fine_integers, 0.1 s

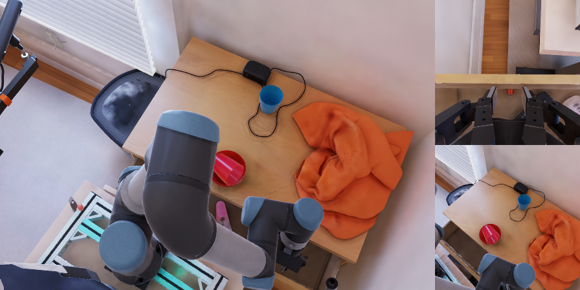R 184 -369 -2, -35 0 -94, -1 100 1, 35. Camera -46 -288 1323, 34 18 -93, 47 -89 0
18351,-36863,-217,179,-27888,-90,3499

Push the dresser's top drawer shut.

17873,-36959,-185,172,-28065,-59,3486
